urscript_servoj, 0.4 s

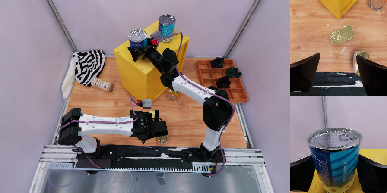R joints 39 105 85 41 -6 1, 441 71 409, 66 67 35, 71 -71 2, 85. L joints -83 89 68 -60 -49 -80, 142 28 155, 76 -1 -65, 1 -100 3, 89. Camera -176 7 939, 51 3 -86, 2 -100 -2
servoj([0.6791, 1.8348, 1.4773, 0.7168, -0.1123, 0.0237]) # right
rq_move(10) # right
servoj([-1.4494, 1.5575, 1.1858, -1.0452, -0.8550, -1.3969]) # left
rq_move(0) # left

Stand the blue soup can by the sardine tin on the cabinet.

servoj([0.6802, 1.8589, 1.4519, 0.6992, -0.1193, 0.0332]) # right
rq_move(0) # right
servoj([-1.6803, 2.0144, 1.5297, -1.2103, -0.9494, -1.7288]) # left
